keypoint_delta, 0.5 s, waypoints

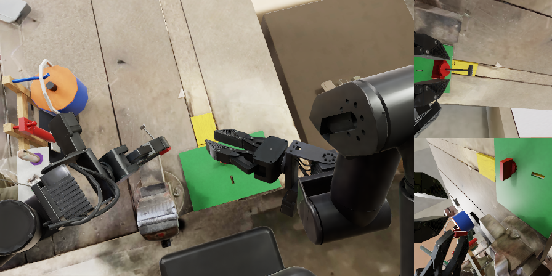R 17 736 182, -82 42 38, -56 -46 -69, 30. L -107 742 169, 49 74 46, 68 -66 32, 34. Camera 890, 0 97 25, 100 0 0

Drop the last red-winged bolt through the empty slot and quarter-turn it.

R500500500503503503498499497 L517517522500505484557463496
